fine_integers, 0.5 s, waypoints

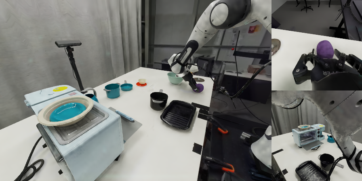R 316 -467 24, -69 -15 -71, -19 98 -3, 85. Camera 287 492 443, 49 -74 -45, -84 -54 -3
31551,-46704,2438,2082,-23494,1240,8458

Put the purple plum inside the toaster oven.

30955,-47016,2195,2224,-23497,1620,1571
